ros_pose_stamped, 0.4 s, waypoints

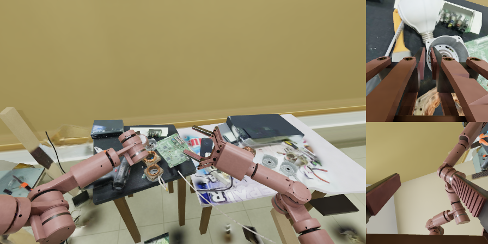R 440 -18 317, 44 89 16, -28 30 -91, 80. L 675 203 37, 61 6 -79, 24 -96 11, 9. Base. Camera 55 -2 700, 77 0 -63, 0 -100 0
right_pose: {position: {x: 0.4398, y: -0.0182, z: 0.3171}, orientation: {x: -0.592, y: 0.267, z: -0.026, w: 0.760}}
right_gripper: {position: 0.0799}
left_pose: {position: {x: 0.6754, y: 0.2035, z: 0.0375}, orientation: {x: 0.936, y: 0.134, z: 0.326, w: 0.014}}
left_gripper: {position: 0.0087}
base: {forward: 0.0000, left: 0.0000, turn_left: 0.000}

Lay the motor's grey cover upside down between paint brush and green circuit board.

right_pose: {position: {x: 0.4400, y: -0.0182, z: 0.3172}, orientation: {x: -0.591, y: 0.267, z: -0.026, w: 0.761}}
right_gripper: {position: 0.0814}
left_pose: {position: {x: 0.6749, y: 0.2045, z: 0.0348}, orientation: {x: 0.936, y: 0.134, z: 0.327, w: 0.014}}
left_gripper: {position: 0.0000}
base: {forward: -0.0001, left: 0.0003, turn_left: 0.000}
